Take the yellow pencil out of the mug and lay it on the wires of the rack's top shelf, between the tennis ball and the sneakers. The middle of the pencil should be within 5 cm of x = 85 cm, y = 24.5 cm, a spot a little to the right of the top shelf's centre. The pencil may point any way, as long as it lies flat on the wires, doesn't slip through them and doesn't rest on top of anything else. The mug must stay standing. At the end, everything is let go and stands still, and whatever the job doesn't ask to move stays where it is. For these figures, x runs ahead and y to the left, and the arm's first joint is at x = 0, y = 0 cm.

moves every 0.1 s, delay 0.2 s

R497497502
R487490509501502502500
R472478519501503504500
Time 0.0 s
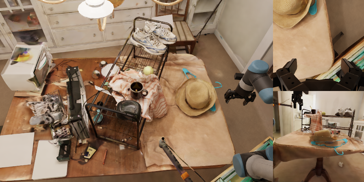C553 R637742406502600500598498483085

R454468528502505507500
R437460534501506510500
R420455537501508512500
R405452536499508513500
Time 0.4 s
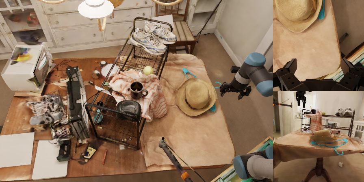C553 R624731415495600503597506477085

R391453531497508514500
R380456523495508515500
R373461513493508515500
R369467501491508514500
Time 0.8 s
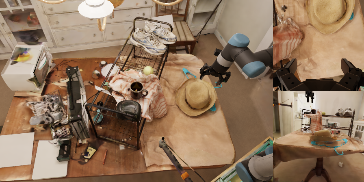C553 R587714428478597502592522467085

R370473489489507513500
R376479477488506512500
R387486469488504510500
R401491464489503508500
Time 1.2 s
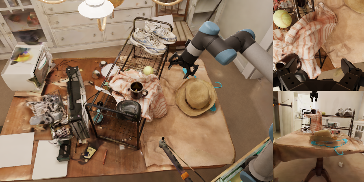C553 R541702426461592494584532456085

R419495465490502506500
R440498470491502504500
R463501479494501502500
R483502489497500501500
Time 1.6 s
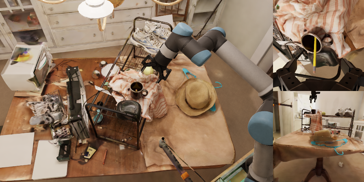C553 R510699415453587485579534449085

R495502496
R499502499
R499502499
R499503499
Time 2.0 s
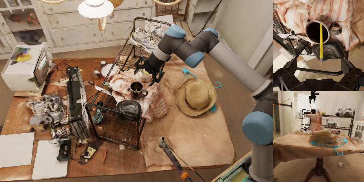C553 R506699413452586483578534448085

R500502499
R500502499
hold
hold
hold
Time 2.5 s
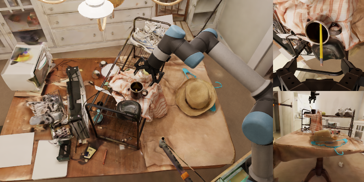C553 R505699412452586483579534448085

R494512496501500499500
R483534487502498497500
R478544484502498497500
R485531489501498498500
R495512497
R500502500
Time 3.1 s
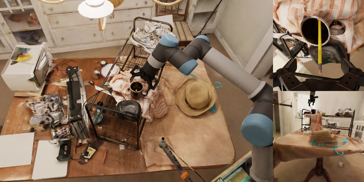C553 R500710408454587483580533450085

R500502500
R500502500
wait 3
R498507500501500500460
R495512499500500500460
R495512498500500500460
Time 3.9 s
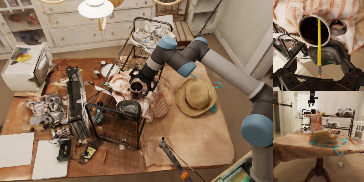C553 R499711408455588484581533450082

R497505499500500500460
R499501499500500500460
R500500500500500500460
R500499500500500500475
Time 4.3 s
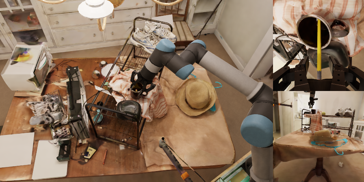C553 R498714408455588484581533451026

R500499500500500500489
R500499500500500500493
R500500500500500500493
R500500500500500500493
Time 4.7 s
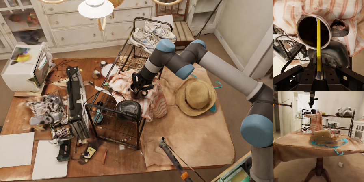C553 R498714408455588484581532450007

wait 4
R500494499
R500488498
R500488498
R501489496502498500493
R503489494504496500493
R503490494504496500493
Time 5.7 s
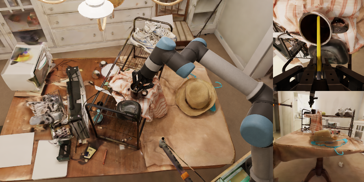C553 R498711407455588484581532451007

R504488494505495501493
R505487493505494501493
R505487493505495501493
R506488493505495500493
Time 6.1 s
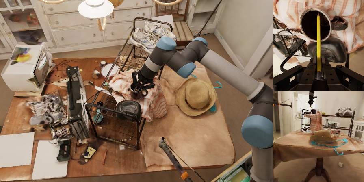C553 R499708405456588486584535458007

R506486492506494501493
R505487494505494501493
R506487493505494501493
R507487493506494500493
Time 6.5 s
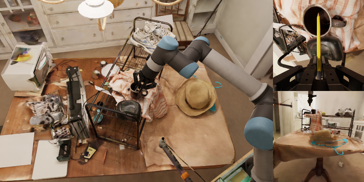C553 R501705402456589488586538466007

R506489494505495500493
R505488495505495501493
R506487494506494501493
R508484492508492501493
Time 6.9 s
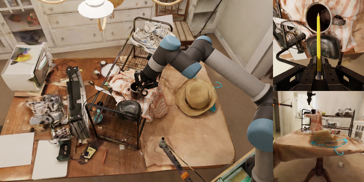C553 R502702401457590490588539473007

R509484492508492501493
R509484492507492501493
R509484492507492501493
R506489495505495500493
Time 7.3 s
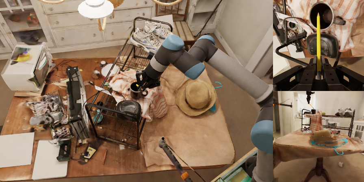C553 R504698398457590493590541484007

R504493498503497500493
R502497499
R501498499
R501497500
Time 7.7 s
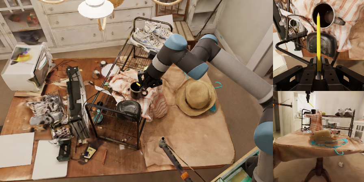C553 R506695397458590495590542492007

R501497500
R501498500
hold
hold
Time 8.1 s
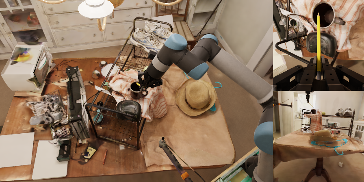C553 R506695397458590496590542492007

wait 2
R500500502
R499502507501498501493
R498505515503496502493
R497509524505492502493
R497512531507490503493
R496515538508488503493
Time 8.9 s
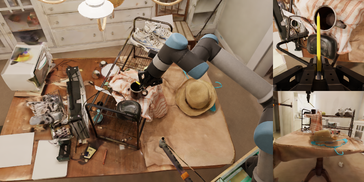C553 R506696401456590497590544498007

R496518544510487504493
R497519549511485503493
R499522554513483503493
R501523557514482503493
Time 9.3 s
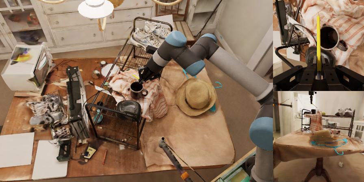C553 R505699413453588500587546515007

R503525560515481503493
R506526562516481503493
R508527563517481502493
R511527562517481502493
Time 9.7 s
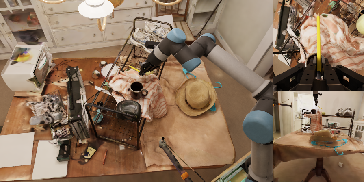C553 R507707436449586506577543547007

R513527561517482501493
R515528559517482501493
R516527557517483500493
R517526554516484500493
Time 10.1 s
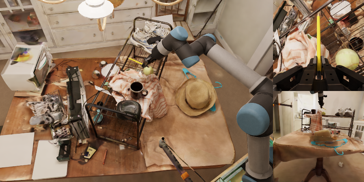C553 R511714455445583512565533569007

R518524550515485499493
R518524545514487499493
R517522540513488498493
R516520534511490499493
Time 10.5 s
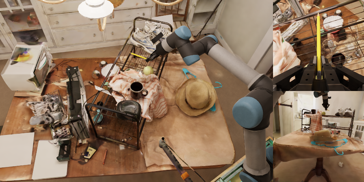C553 R517721473443580519550516585007

R513516527509491499493
R510514520506494499493
R506511513503496499493
R503509506
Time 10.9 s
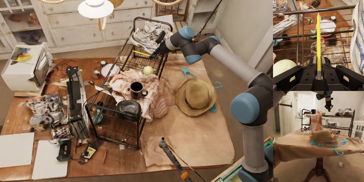C553 R523726485441577523538501593007

R501506503
R500505501
R499505501
R499505501
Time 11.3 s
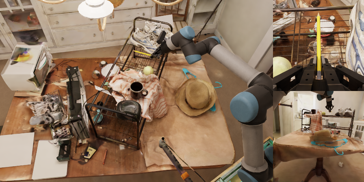C553 R524727487441578523536500593007

R500504501
R500503501
hold
hold
hold
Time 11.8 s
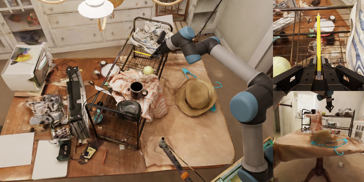C553 R524728487441578523536500593007

hold
R500506500
R500510500
R500512500
R500511500
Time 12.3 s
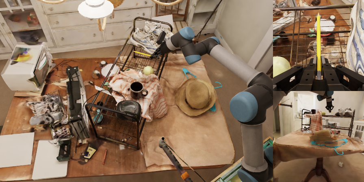C553 R524729487441578523536500593007

R500512500
R500512500
R500510500
R500509500
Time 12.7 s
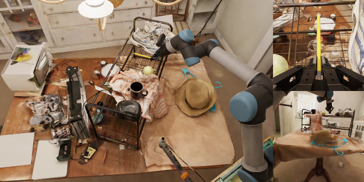C553 R524733487441578523536500593007

R500508500
R500508500
R500507500
R500507500
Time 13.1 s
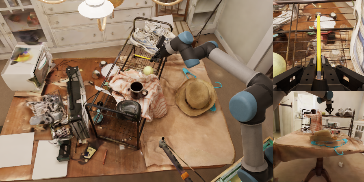C553 R524736487441578523536500593007

R500506500
R500505499
R500505499
R500505500
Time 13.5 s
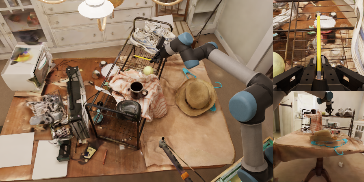C553 R524737487441578523536500593007

R500504500
R500504500
R500504499
R500503500
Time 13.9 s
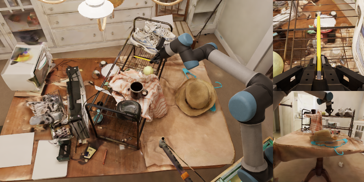C553 R524739487441578523536500593007

R500503500
R500503500
R500503499
R500504499
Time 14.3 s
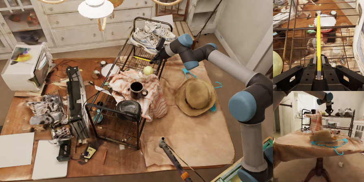C553 R524740487441578523536500593007

R500504500
R500503500
R500503500
R500502499
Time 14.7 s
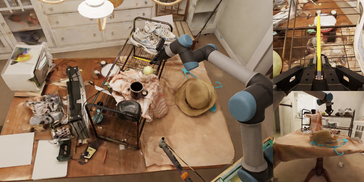C553 R524741487441578523536500593007

hold
hold
hold
hold
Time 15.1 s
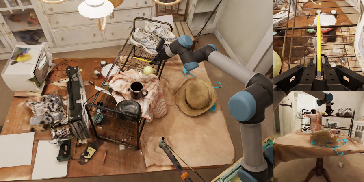C553 R524741487441578523536500593007

R500499500500500500523
R500498500500500500523
R502493499500500500528
R503489499500500500516
R505483498501500500510
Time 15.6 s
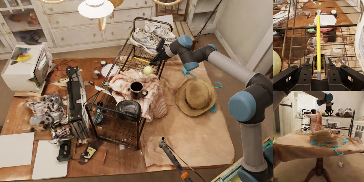C553 R524741487441578522536501593031

R505481498501500500505
R506479498
R506480499
R507479499
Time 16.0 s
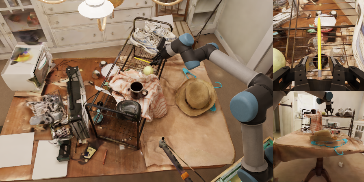C553 R526737486442578522536501593040

R506478499
R506477499
R506477498
R505483499
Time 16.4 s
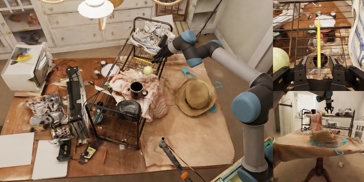C553 R527732485442578522536501593040

R503489499
R501494501
R501494500
R501495500
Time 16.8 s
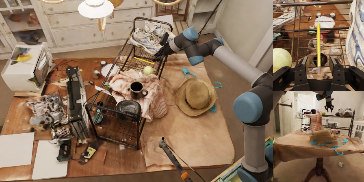C553 R528729485442578522536500593040

R500495500
R500496500
R500497500
hold
hold
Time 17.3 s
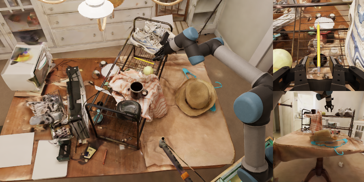C553 R529727485441578523536500593040

hold
hold
hold
hold
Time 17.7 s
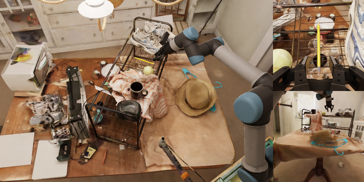C553 R529727485441578523536500593040

hold
hold
hold
hold
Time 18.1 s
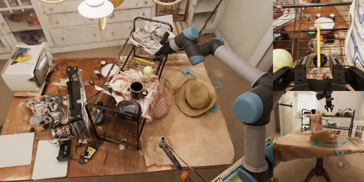C553 R529727485441578523536500593040

hold
hold
hold
hold
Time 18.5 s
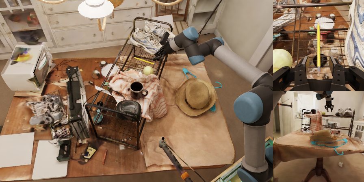C553 R529727485441578523536500593040

done
